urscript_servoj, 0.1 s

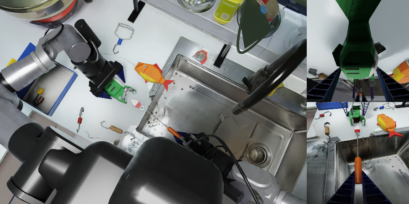R joints -56 -74 96 -133 13 9 -30, 217 -21 225, 17 83 -53, 98 -20 1, 16. L joints -10 69 -11 -109 93 81 -12, 266 261 218, -8 -41 -91, 98 -18 0, 80. Camera 116 23 1203, 17 9 -98, 47 -88 0
servoj([-0.9758, -1.2903, 1.6811, -2.3249, 0.2355, 0.1658, -0.5175]) # right
rq_move(216) # right
servoj([-0.1798, 1.2013, -0.1848, -1.9040, 1.6216, 1.4221, -0.2163]) # left
rq_move(59) # left

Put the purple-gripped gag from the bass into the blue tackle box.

rq_move(255) # right
servoj([-0.1740, 1.2421, -0.1317, -1.9465, 1.6855, 1.4412, -0.2453]) # left
rq_move(57) # left
